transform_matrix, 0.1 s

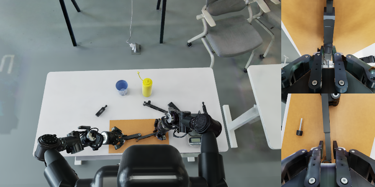R 315 -86 26, -10 32 -94, 97 24 -2, 24. L 285 102 36, 15 -66 -74, 97 23 0, 20. Camera 34 -2 1272, 41 1 -91, 0 -100 -1
right matrix: -0.218 0.971 -0.100 0.315 0.918 0.239 0.317 -0.086 0.332 -0.022 -0.943 0.026; gripper: 0.024
left matrix: -0.169 0.974 0.149 0.285 0.720 0.225 -0.657 0.102 -0.673 -0.004 -0.739 0.036; gripper: 0.020

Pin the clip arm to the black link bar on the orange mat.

right gripper: 0.025
left matrix: -0.169 0.975 0.148 0.284 0.721 0.224 -0.656 0.102 -0.672 -0.004 -0.741 0.036; gripper: 0.007
